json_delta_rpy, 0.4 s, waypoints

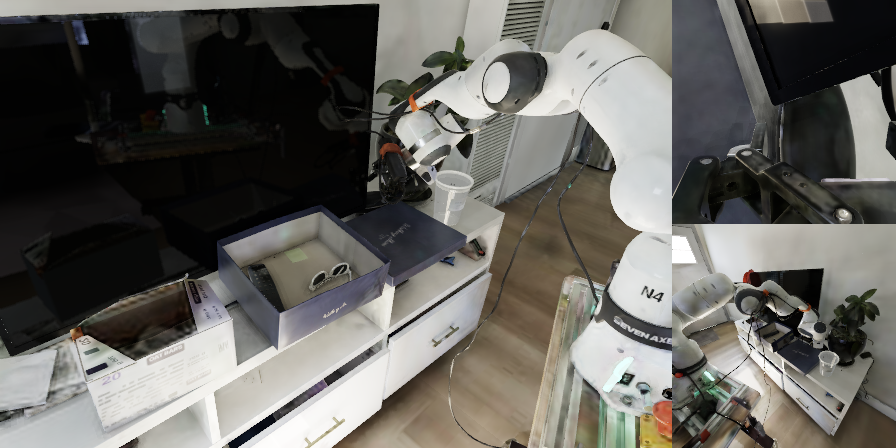R 664 -457 273, 64 11 -76, 67 -57 48, 85. Camera 164 679 918, 41 -75 -53, -86 -50 5

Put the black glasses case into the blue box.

{"arm": {"position": {"x": 25.9, "y": -4.0, "z": -39.7}, "rotation": {"roll": 4.3, "pitch": 4.1, "yaw": -3.1}, "grip": 0.97}}
